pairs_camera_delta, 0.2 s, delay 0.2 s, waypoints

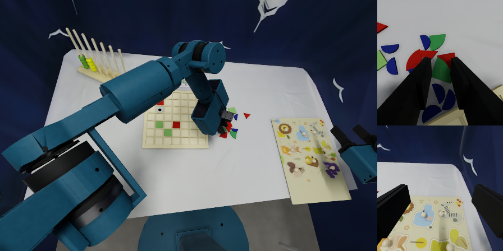R 481 16 550, -14 -73 67, 99 -5 16, 72. L 115 6 614, 42 54 73, -39 84 -39, 22. Camera 583, 12 -37 -92

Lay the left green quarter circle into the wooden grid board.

R: position x=-1 y=+0 z=+0 rotation rx=+0.0 ry=+0.0 rz=+0.1 | L: position x=+0 y=-4 z=-10 rotation rx=-0.2 ry=-0.1 rz=-0.2 grip=-4
